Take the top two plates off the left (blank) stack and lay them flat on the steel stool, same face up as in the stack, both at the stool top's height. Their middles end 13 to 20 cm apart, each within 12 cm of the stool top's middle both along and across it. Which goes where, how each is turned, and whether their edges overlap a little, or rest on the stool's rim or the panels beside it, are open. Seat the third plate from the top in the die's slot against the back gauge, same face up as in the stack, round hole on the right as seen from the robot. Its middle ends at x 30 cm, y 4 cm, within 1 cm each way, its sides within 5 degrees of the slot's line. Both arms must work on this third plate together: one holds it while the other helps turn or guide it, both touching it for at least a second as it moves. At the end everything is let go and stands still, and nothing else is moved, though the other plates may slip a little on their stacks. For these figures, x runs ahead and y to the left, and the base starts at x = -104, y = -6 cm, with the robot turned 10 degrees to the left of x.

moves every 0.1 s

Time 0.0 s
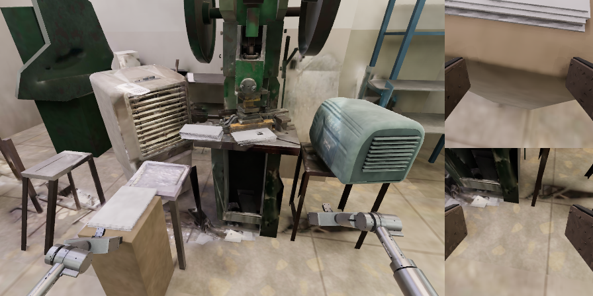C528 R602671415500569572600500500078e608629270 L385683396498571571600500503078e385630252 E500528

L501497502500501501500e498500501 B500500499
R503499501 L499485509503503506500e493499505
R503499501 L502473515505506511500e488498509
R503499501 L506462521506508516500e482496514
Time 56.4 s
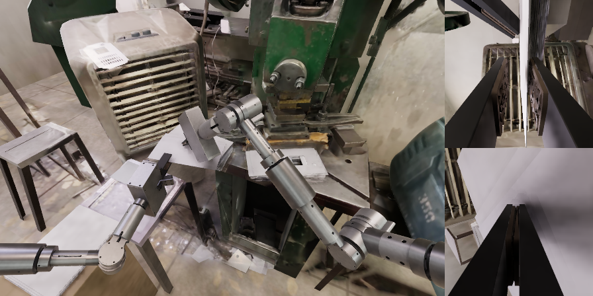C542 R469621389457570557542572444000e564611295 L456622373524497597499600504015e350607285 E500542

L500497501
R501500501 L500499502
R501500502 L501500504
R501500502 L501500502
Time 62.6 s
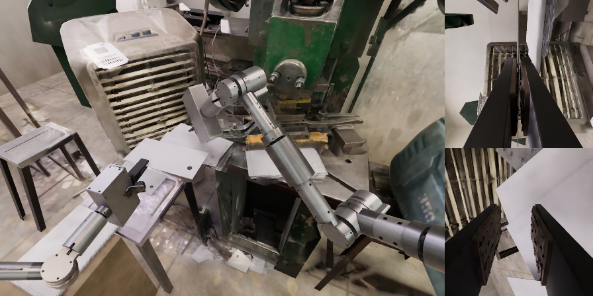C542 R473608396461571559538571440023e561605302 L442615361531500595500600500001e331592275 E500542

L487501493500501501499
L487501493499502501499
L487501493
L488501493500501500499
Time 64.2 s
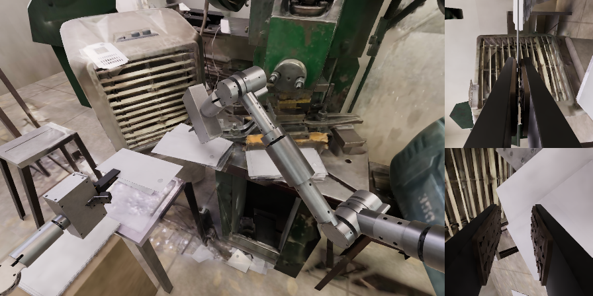C542 R473608396461571559538571440023e561605302 L422619354535509593496600492001e317570268 E500542

L488507498497501501499
L487506499
L487506499498501501499
L487507499
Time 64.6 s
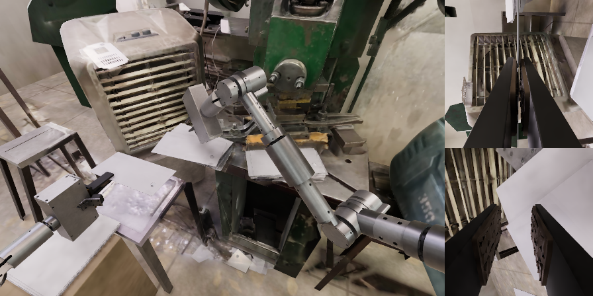C542 R473608396461571559538571440023e561605302 L417622354536512593495599489001e315563267 E500542

L492504499499500501499
L493505500498500501499
L490508501
L488508501498500501499
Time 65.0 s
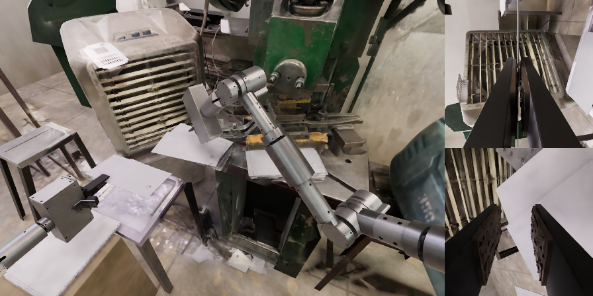C542 R473608396461571559538571440023e561605302 L413624354536514592495599487001e314560266 E500542

L488509500497501501499
L489509501498501501499
L489508501498500501499
L489508500497500501499
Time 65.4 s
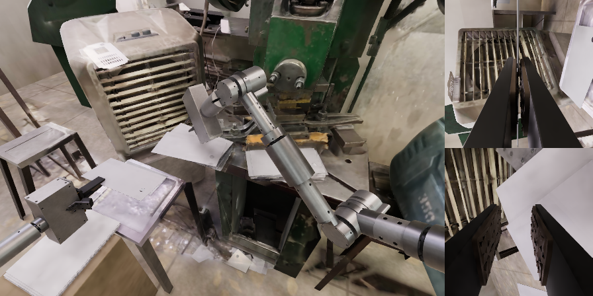C542 R473608396461571559538571440023e561605302 L408628354536518591493598483001e313556266 E500542

L493506500
L494507502499501501499
L493510502498501501499
L492511502498500501499
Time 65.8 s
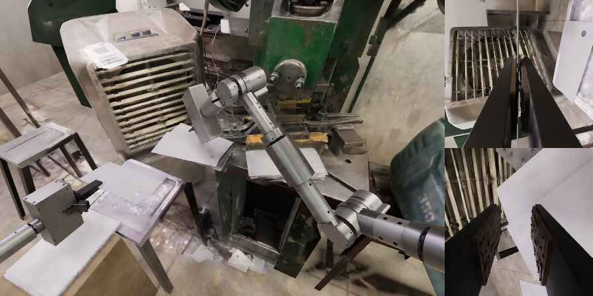C542 R473608396461571559538571440023e561605302 L405631354537522590491598480001e313553266 E500542

L492511502497500501499
L492512503497500501499
L492511503498501501499
L492511502498501501499
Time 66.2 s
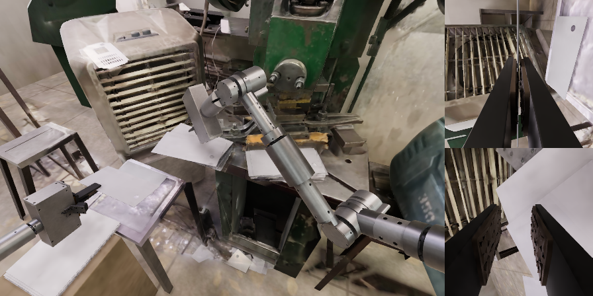C542 R473608396461571559538571440023e561605302 L402636355537526589490597476001e313552266 E500542

L495507502
L497508502498500501499
L497512503497500501499
L497513504497500501499
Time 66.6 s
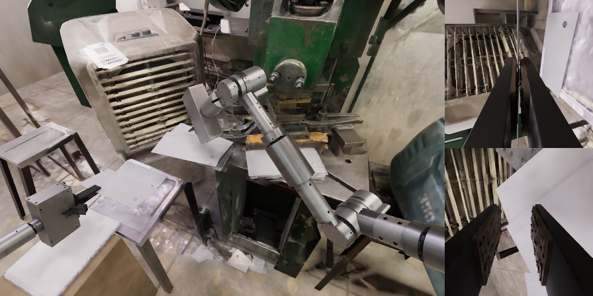C542 R473608396461571559538571440023e561605302 L400640356537529588488596474001e313552267 E500542

L497513504497500501499
L497513504496500501499
L497513504496500501499
L497513504497500502499
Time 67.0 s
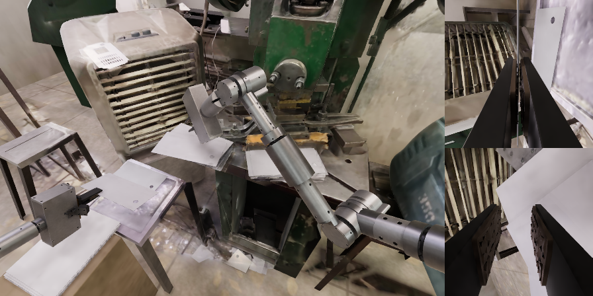C542 R473608396461571559538571440023e561605302 L398647358536535586486594468001e313553268 E500542

L498508502
L500507502498500500499
L500512503497501501499
L500513504
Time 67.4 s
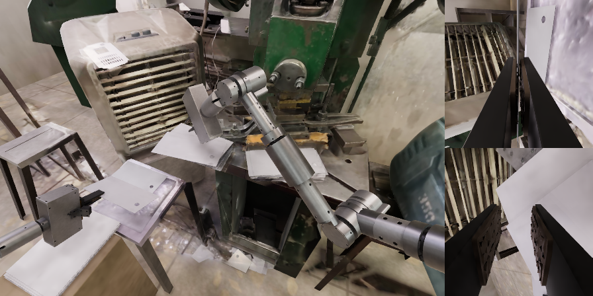C542 R473608396461571559538571440023e561605302 L397651359536539585484592465001e314554269 E500542

L500513505498500501499
L501514504496500501499
L500513504497500501499
L500513505497500501499
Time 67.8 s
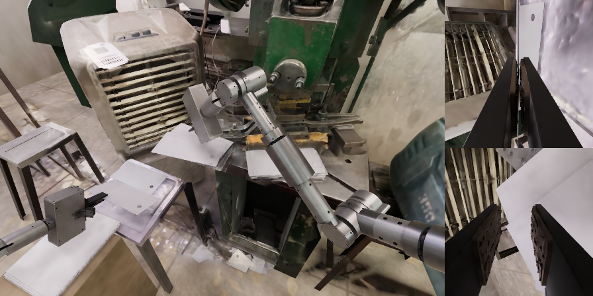C542 R473608396461571559538571440023e561605302 L397656360536542583483591461001e314557271 E500542

L501508503
L501508503499500501499
L501512504498500501499
L501513504497500501499
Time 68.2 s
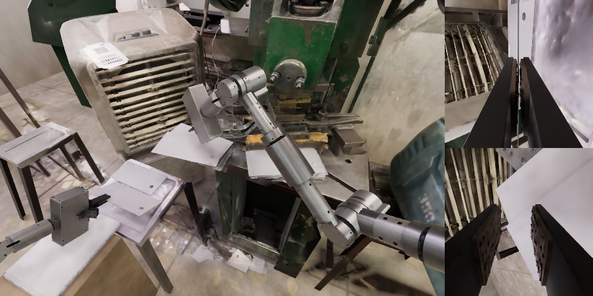C542 R473608396461571559538571440023e561605302 L398661362535546581481589458001e315559272 E500542

L501512504497500501499
L502511503
L502510503498500501499
L501509503
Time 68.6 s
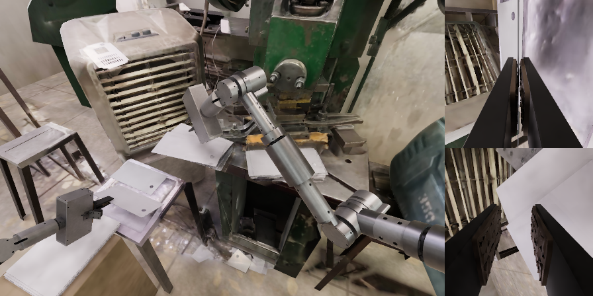C542 R473608396461571559538571440023e561605302 L398666363535549580480587455001e316562274 E500542

L501507503498500500499
L501507502
L501505502499501501499
L500505501
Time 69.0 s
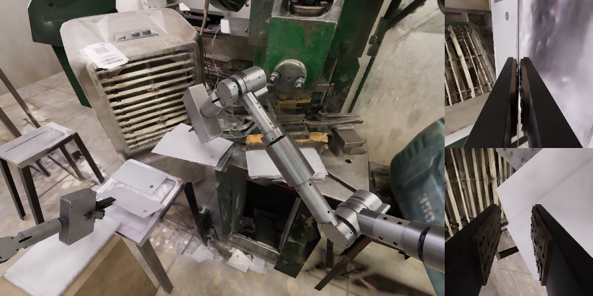C542 R473608396461571559538571440023e561605302 L399668364535551579479586453001e317563275 E500542

L500505500
L499506500
L500505500
L500504500
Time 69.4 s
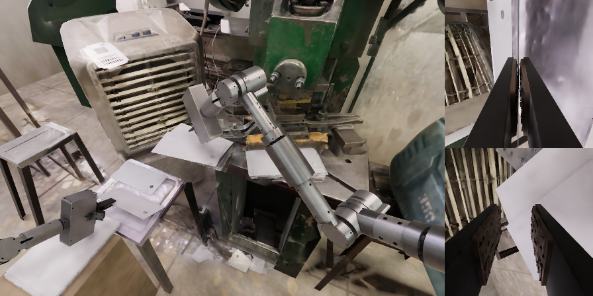C542 R473608396461571559538571440023e561605302 L398671364535552578479586453001e317564275 E500542

L500504500
L500504500
L500504500
L500504500
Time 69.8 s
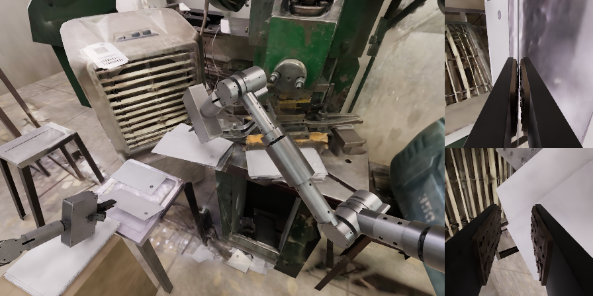C542 R473608396461571559538571440023e561605302 L398672364535552578479586453001e318565275 E500542

L500504501500500500524
L500504501500500500524
L501503501500500500534
L501503501500500500524
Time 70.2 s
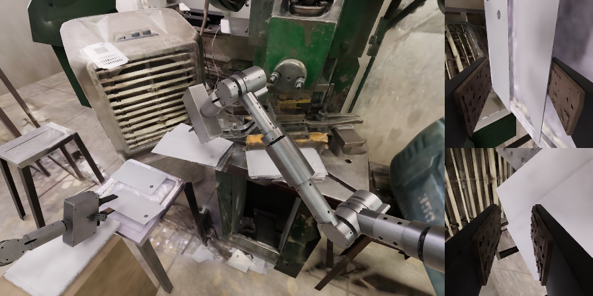C542 R473608396461571559538571440023e561605302 L399673365535551579480586453046e318567276 E500542

L500504501500500500531
L500504501500500500525
L500502500500500500507
hold
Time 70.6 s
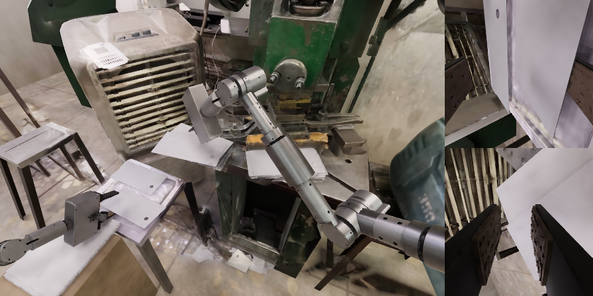C542 R473608396461571559538571440023e561605302 L399674365535551579480586453074e319567276 E500542

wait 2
L499499497498500501500
L497498494495500502500
L497498493494500503500
L496497493495500503500
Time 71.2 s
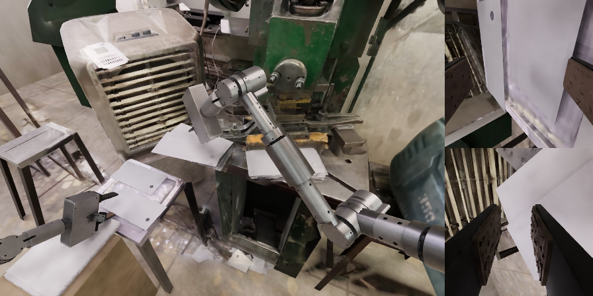C542 R473608396461571559538571440023e561605302 L398673363533557575478582448074e318564276 E500542

L496497493495500502500
L496498493494500503500
L497493494497500501500
L497489494501500499500
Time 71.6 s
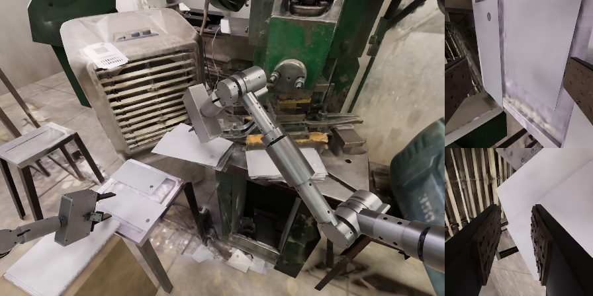C542 R473608396461571559538571440023e561605302 L398671361532561572476579444074e317559276 E500542

L496489493
L496489493502500500500
L497493496
L500493497502500499460
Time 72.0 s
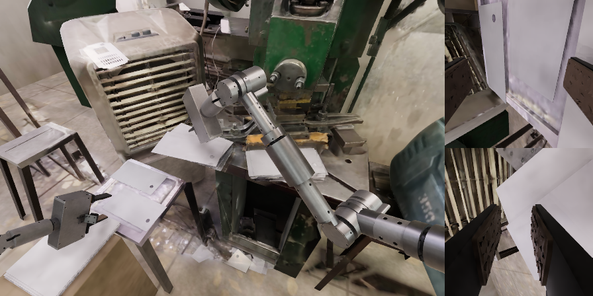C542 R473608396461571559538571440023e561605302 L396667357533559573476580446064e315555274 E500542

L503488498504501497460
L503487498505502497462
L503487498505502498477
L503487498505502498492
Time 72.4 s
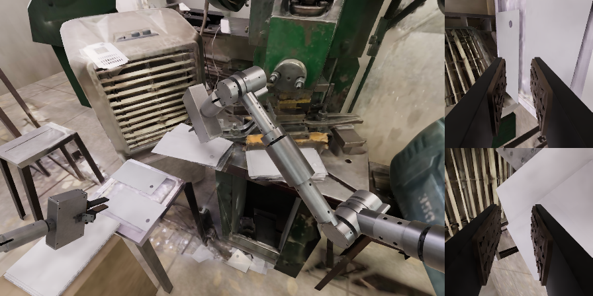C542 R473608396461571559538571440023e561605302 L398662357536553576478585451018e314554272 E500542

L502491499504501498500
L505494501504501499500
L509492503504502498500
L509491505504502498500
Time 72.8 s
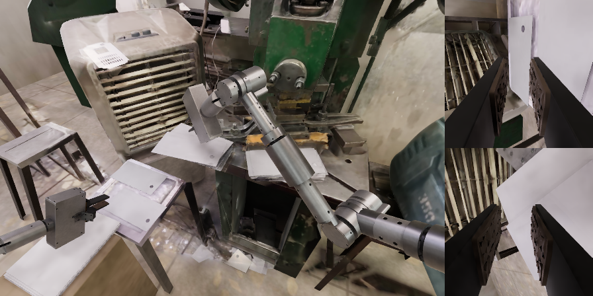C542 R473608396461571559538571440023e561605302 L400658357540547579480588457017e314554271 E500542

L509492505504501498500
L510492504504501498500
L510491505504502498500
L508492504504502498500
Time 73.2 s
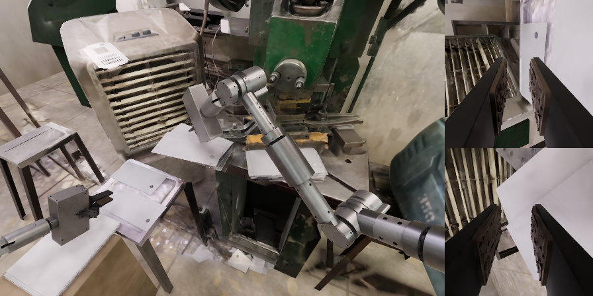C542 R473608396461571559538571440023e561605302 L403654359543542580481591463017e315556271 E500542

L509494504503501498500
L511494505503501498500
L511494506504501498500
L511494507504501498500
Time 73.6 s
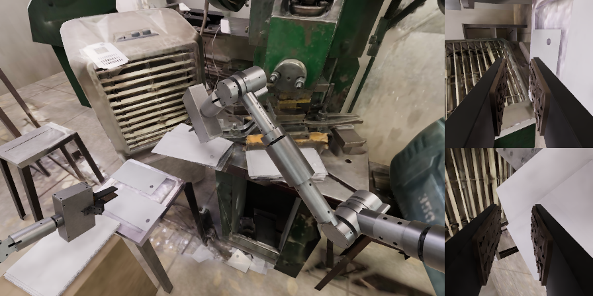C542 R473608396461571559538571440023e561605302 L408651361545535582484594469017e316559272 E500542

L511494506503501498500
L511493506503501499500
L511493506503502499500
L507496504
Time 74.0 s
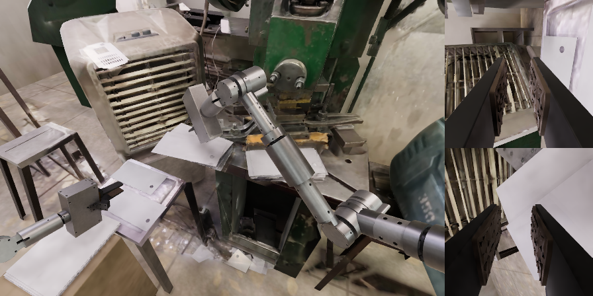C542 R473608396461571559538571440023e561605302 L413648364548531582485595473017e317562274 E500542

L507497503502501499500
L510495505503501498500
L512494506504501498500
L512494505504501498500
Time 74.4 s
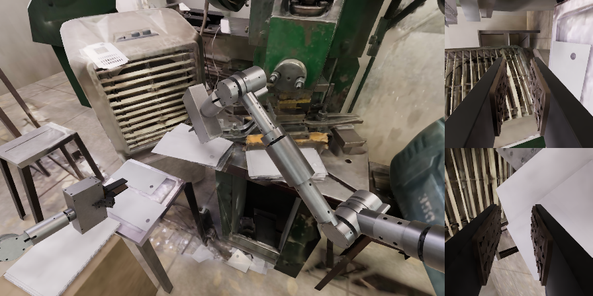C542 R473608396461571559538571440023e561605302 L417646366550525583487597478017e318565275 E500542

L512494505503501498500
L512494505503501498500
L511494506504501498500
L507496504
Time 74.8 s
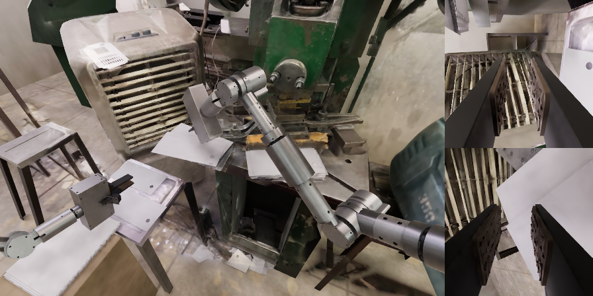C542 R473608396461571559538571440023e561605302 L421644368551520583490598483017e320569277 E500542

L507496502501501499500
L510494503502502499500
L512493504503502499500
L512493504503501499500
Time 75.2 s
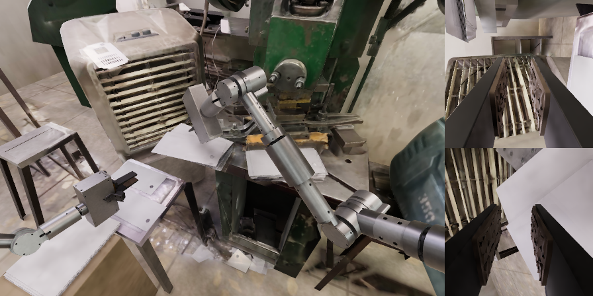C542 R473608396461571559538571440023e561605302 L426641370554517583491599486017e321570279 E500542

L512493504503501499500
L512493504503501498500
L512493504503501498500
L507496502
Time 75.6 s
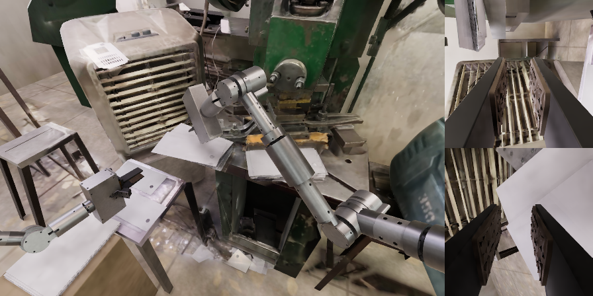C542 R473608396461571559538571440023e561605302 L430638371555512583493599490017e323573281 E500542

L507496501501501500500
L510493501502502499500
L511492501502502499500
L512492501502501499500
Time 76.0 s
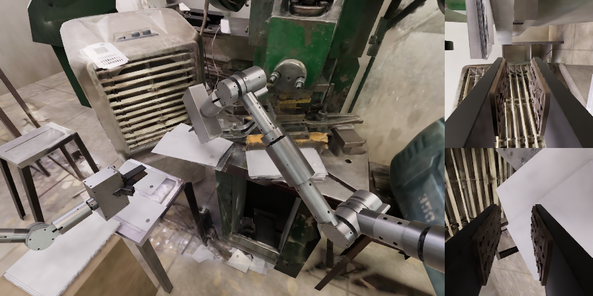C542 R473608396461571559538571440023e561605302 L434635372557509582494600493017e324574282 E500542

L511492501502501499500
L511492501502502499500
L511492501503502499500
L507495500
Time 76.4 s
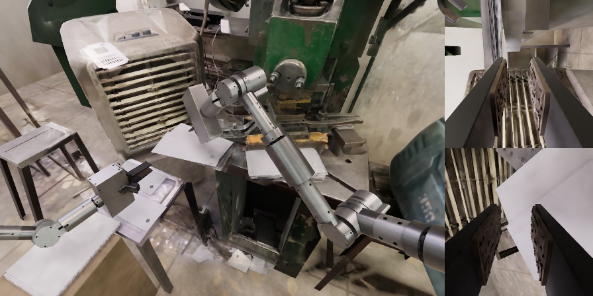C542 R473608396461571559538571440023e561605302 L439632372559505581495600497017e325576283 E500542

L507495500501501499500
L510492499502501499500
L511491499503501499500
L511491499502502499500
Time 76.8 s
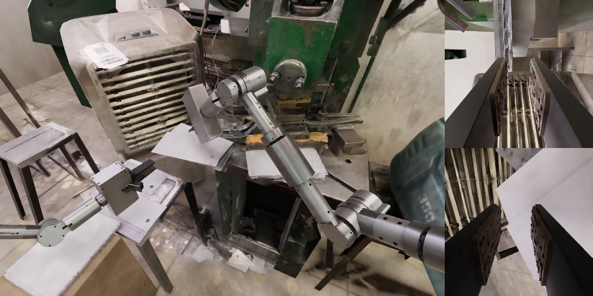C542 R473608396461571559538571440023e561605302 L443629372560502580497600500017e326577284 E500542

L510492499502502499500
L510492499502501499500
L510492499502501499500
L508494500502501499500
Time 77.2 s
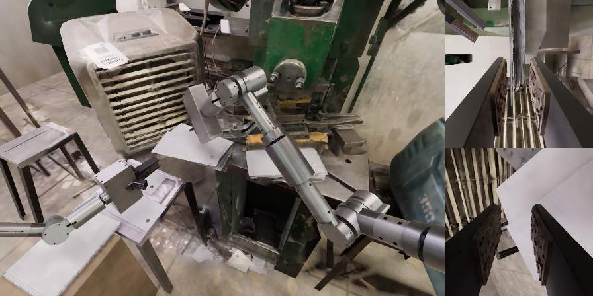C542 R473608396461571559538571440023e561605302 L447626372562499579498600502017e327578286 E500542

L503497500
hold
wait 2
L505500503
L510499507
